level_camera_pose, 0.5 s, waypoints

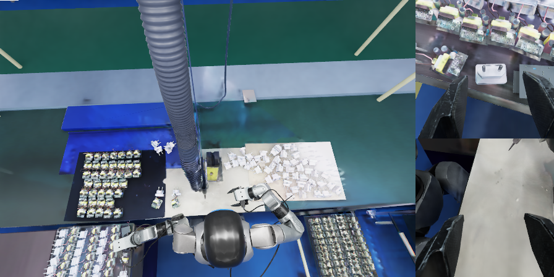R 117 967 90, -78 60 -18, -22 1 97, 54. L -412 1078 -114, -67 70 -24, -33 0 94, 47. Camera 1064, 0 92 40, 100 0 0
R529742273422560482478501597054 L397769221433570476467500594047

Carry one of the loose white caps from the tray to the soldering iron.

R529742273422559482478501597053 L393780219433570474464500593042
